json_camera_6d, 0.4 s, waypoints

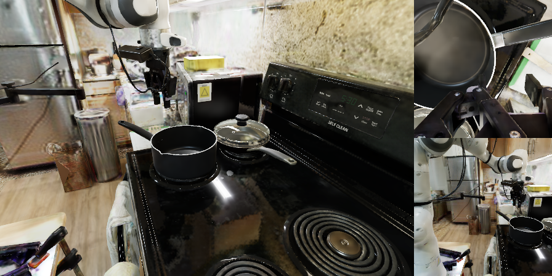R -145 -113 739, 0 90 44, -72 -31 63, 50. Camera 477, 0 -90 -44
{"arm": {"position": [-0.145, -0.113, 0.739], "rotation": [-0.696, 0.321, -0.642, -0.718, -0.306, 0.626], "gripper": 0.050}}

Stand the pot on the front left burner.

{"arm": {"position": [-0.145, -0.111, 0.742], "rotation": [-0.695, 0.319, -0.644, -0.719, -0.307, 0.624], "gripper": 0.050}}
